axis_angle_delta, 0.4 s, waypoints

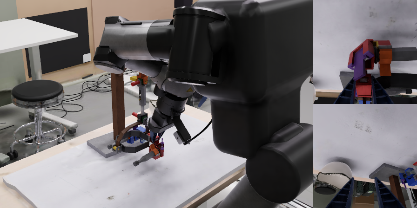R 336 -250 159, 49 19 -85, -37 93 -1, 33. L 351 -28 90, 39 -6 -92, 2 100 -6, 22. Camera -554 884 768, 65 -65 -40, -71 -70 0

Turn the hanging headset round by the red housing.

right position: 0.0 0.0 0.0; rotation: 0.22 -0.97 0.11 0.1
left position: -0.7 1.1 0.0; rotation: 0.02 -0.01 -1.00 15.9; gripper: 0.0
